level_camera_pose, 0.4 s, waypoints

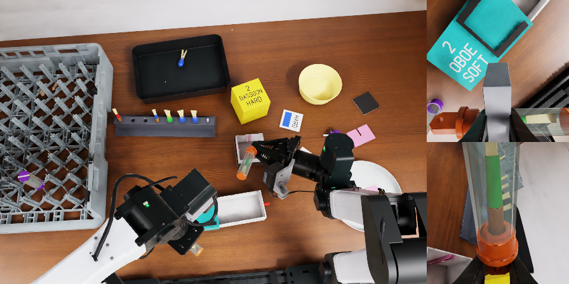R 93 788 288, -89 18 41, 5 -87 49, 19. L -75 767 100, 10 99 5, 78 -5 -63, 16. Camera 915, -1 93 36, 100 1 0
R523697322411518541505413549019 L481692275510599505578495437016

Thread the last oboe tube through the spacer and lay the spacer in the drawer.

R510699318406518529493407536016 L479691268514599504557496418000
